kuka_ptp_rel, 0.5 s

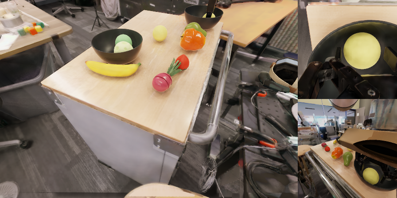R joints -17 7 -20 -129 4 135 -38, 428 -313 42, -1 1 -100, 3 100 1, 71. Camera 389 460 294, 27 -60 -75, -92 -40 -1

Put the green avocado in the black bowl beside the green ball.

PTP_REL {A1 0.81, A2 -6.66, A3 1.66, A4 -3.32, A5 0.74, A6 -0.23, A7 -10.09}
GRIP(83.2)
